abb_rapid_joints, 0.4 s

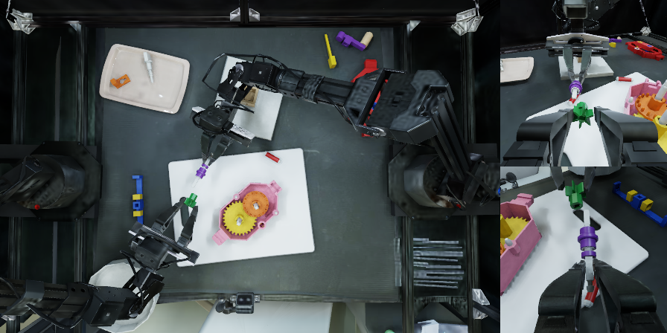R joints -28 49 -17 74 79 -119, 49 87 67, -84 42 -33, 46 89 -4, 7. L joints -44 20 32 65 84 -147, -58 128 100, 83 -44 -35, -46 -89 4, 23. Camera 15 -8 701, 3 -1 -100, 0 -100 1
T_ROB_R: MoveAbsJ [-27.6,49.0,-17.3,73.9,79.2,-118.7], vmax, fine, tool0;
T_ROB_R: g_MoveTo 6.5;
T_ROB_L: MoveAbsJ [-44.0,20.1,31.6,64.7,83.6,-146.6], vmax, fine, tool0;
T_ROB_L: g_MoveTo 23.4;

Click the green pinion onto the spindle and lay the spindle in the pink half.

T_ROB_R: g_MoveTo 0.0;
T_ROB_L: MoveAbsJ [-44.2,20.9,33.9,66.0,84.3,-152.0], vmax, fine, tool0;
T_ROB_L: g_MoveTo 0.0;
